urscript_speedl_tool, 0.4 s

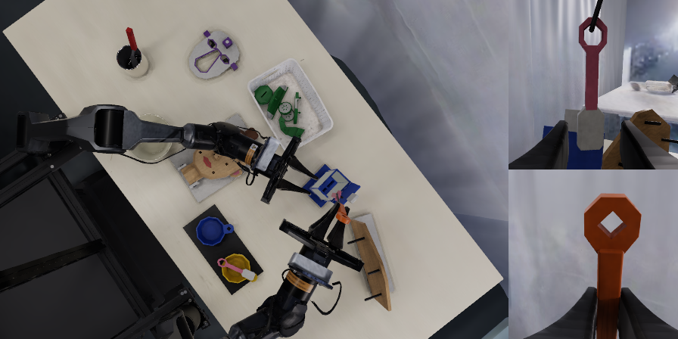R 156 761 -42, 46 -13 88, 89 0 -46, 12. L 124 932 10, 87 -21 -44, -46 -1 -89, 29. Camera 1175, 0 100 4, 100 0 0

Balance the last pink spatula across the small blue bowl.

speedl(in_tool([0.000, 0.000, 0.000, 0.00, 0.00, 0.00]), a=5) # right
rq_move(255) # right
speedl(in_tool([0.024, -0.009, 0.074, 0.01, 0.02, 0.01]), a=5) # left
rq_move(179) # left
